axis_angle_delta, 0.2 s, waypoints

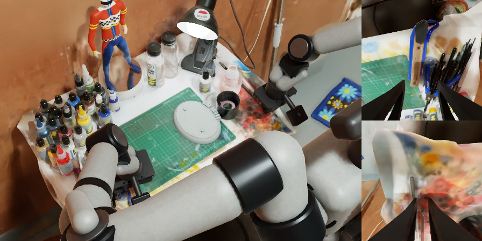R 356 -235 15, 14 -1 -99, 4 100 0, 15. L 358 218 87, 15 -3 -99, 26 97 1, 44. Camera -152 451 1105, 46 -35 -81, -60 -80 0

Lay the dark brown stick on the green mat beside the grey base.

right position: 0.0 0.0 0.0; gripper: 1.5
left position: -0.4 -0.4 -0.6; rotation: -0.15 0.28 -0.95 3.6; gripper: 4.5
